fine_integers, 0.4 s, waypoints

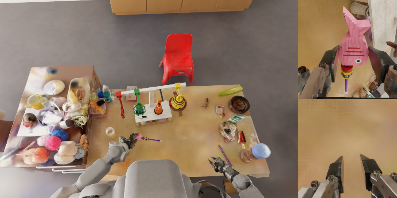R 214 -437 100, 57 26 -78, 59 -79 17, 27. L 379 91 196, 53 -35 -77, 75 -21 62, 42. Camera 32 10 1451, 46 -1 -89, -4 -100 -1
21434,-43682,9996,-27386,-10048,-10249,2681,37916,9091,19612,20233,14271,3284,4163

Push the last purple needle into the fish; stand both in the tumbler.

20003,-49451,8434,-28146,-8629,-9446,2760,37906,9062,19617,20226,14281,3297,0
